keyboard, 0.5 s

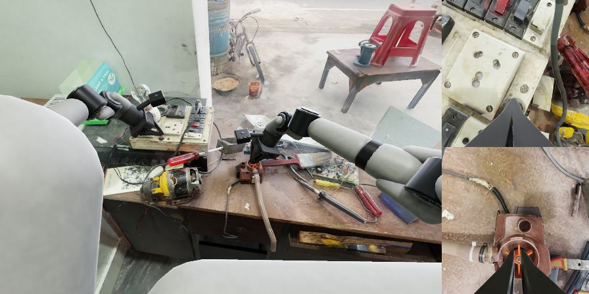R 112 549 485, -37 93 -6, -16 0 99, 6. L -194 467 530, 56 80 21, 36 -1 -93, 0. Base. Camera 639, 0 71 71, 100 -1 0

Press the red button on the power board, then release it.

R> f4 w1 x1 L> d2 r8 s1 q1 B 0 0 0.1
